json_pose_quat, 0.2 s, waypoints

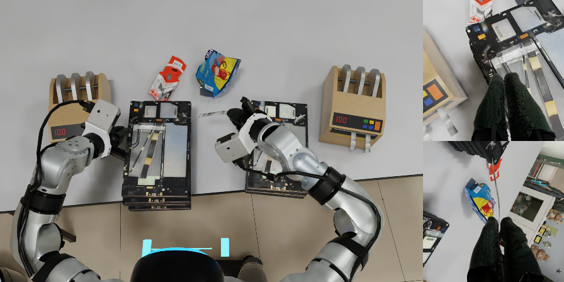R 393 -67 215, 66 45 -60, 40 47 79, 1. L 375 177 173, 61 -32 -72, -47 -88 0, 0. Camera 13 -7 944, 40 -2 -92, -2 -100 1
{"right": {"position": [0.393, -0.067, 0.215], "rotation": [0.242, 0.353, 0.822, 0.375], "gripper": 0.001}, "left": {"position": [0.375, 0.177, 0.173], "rotation": [0.088, 0.901, -0.223, 0.361], "gripper": 0.000}}

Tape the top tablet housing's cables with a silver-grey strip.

{"right": {"position": [0.397, -0.007, 0.210], "rotation": [0.214, 0.267, 0.857, 0.384], "gripper": 0.000}, "left": {"rotation": [0.089, 0.901, -0.223, 0.361]}}
